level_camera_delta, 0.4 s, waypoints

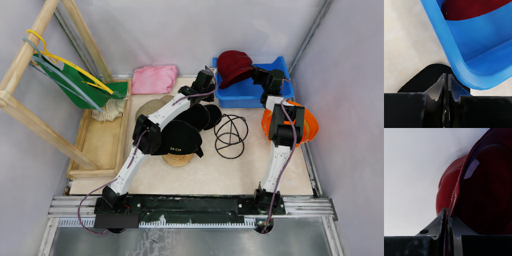R 296 786 806, -10 16 98, -27 95 -18, 2. L 85 867 691, 46 60 66, 88 -20 -43, 0. Camera 983, -2 87 50, 100 2 0

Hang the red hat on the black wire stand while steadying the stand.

R508462501496501499498
